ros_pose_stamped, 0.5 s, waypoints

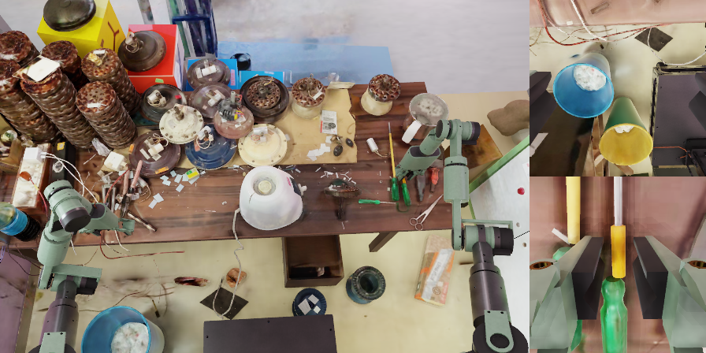R 619 -514 29, 0 0 -100, 0 -100 0, 19. L 411 443 206, 1 -2 -100, -3 -100 2, 75. Camera 63 15 1348, 40 -2 -91, -5 -100 0
right_pose: {position: {x: 0.6193, y: -0.5144, z: 0.0288}, orientation: {x: -1.000, y: -0.002, z: 0.001, w: 0.001}}
right_gripper: {position: 0.0187}
left_pose: {position: {x: 0.4110, y: 0.4430, z: 0.2060}, orientation: {x: 1.000, y: -0.016, z: 0.003, w: 0.011}}
left_gripper: {position: 0.0754}

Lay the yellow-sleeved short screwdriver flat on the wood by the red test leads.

right_pose: {position: {x: 0.6198, y: -0.5159, z: 0.0154}, orientation: {x: -1.000, y: -0.002, z: 0.001, w: -0.001}}
right_gripper: {position: 0.0000}
left_pose: {position: {x: 0.4102, y: 0.4410, z: 0.2053}, orientation: {x: 1.000, y: -0.016, z: 0.003, w: 0.011}}
